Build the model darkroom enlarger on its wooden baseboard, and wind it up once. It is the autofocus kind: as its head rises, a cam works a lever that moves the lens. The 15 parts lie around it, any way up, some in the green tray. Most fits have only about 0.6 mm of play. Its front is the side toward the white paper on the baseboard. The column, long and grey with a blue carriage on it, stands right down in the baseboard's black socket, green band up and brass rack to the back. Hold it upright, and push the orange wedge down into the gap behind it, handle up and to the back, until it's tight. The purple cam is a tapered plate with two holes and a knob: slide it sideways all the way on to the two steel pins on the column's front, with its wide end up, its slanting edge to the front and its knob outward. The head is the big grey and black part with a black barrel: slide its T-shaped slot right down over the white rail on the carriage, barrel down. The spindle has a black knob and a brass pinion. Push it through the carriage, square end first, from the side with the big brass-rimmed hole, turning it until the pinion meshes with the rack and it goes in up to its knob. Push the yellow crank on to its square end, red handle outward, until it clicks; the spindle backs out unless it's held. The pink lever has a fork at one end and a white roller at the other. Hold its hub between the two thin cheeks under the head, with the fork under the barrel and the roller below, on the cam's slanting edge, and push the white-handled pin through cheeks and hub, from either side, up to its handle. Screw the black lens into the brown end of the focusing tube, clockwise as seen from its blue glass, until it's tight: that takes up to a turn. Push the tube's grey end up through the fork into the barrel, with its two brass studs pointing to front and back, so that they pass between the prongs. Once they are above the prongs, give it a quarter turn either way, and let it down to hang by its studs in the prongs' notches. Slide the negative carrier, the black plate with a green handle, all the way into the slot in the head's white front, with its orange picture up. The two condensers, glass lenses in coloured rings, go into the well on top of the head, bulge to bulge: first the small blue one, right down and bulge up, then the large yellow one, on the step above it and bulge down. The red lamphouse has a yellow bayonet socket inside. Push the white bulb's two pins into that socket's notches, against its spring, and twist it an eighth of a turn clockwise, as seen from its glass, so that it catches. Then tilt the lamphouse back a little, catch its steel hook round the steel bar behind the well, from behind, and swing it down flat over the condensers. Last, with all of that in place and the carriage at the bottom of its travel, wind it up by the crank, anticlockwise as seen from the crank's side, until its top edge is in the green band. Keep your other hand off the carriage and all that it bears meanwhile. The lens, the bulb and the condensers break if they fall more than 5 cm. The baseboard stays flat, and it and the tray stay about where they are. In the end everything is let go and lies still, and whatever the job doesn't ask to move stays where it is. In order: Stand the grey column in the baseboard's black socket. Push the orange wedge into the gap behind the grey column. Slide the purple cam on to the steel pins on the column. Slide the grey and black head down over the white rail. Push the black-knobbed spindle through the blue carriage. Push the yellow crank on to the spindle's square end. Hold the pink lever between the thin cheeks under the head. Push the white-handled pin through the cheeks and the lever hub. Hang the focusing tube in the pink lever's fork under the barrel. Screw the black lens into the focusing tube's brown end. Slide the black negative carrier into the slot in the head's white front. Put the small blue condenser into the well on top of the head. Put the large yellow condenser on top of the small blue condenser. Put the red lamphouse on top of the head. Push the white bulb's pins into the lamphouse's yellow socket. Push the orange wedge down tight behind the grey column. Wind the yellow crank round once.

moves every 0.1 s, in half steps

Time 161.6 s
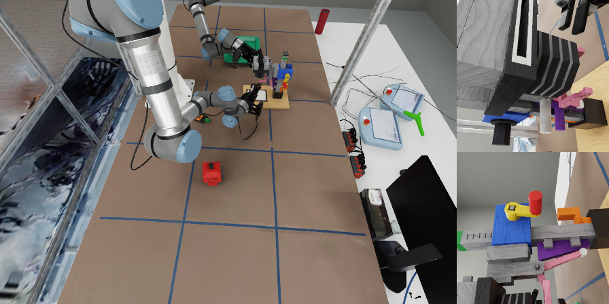C555 R544713511554500584497600502018 L555709548580532449463593501000

L490496517
L495498511
L499500506
L498500504
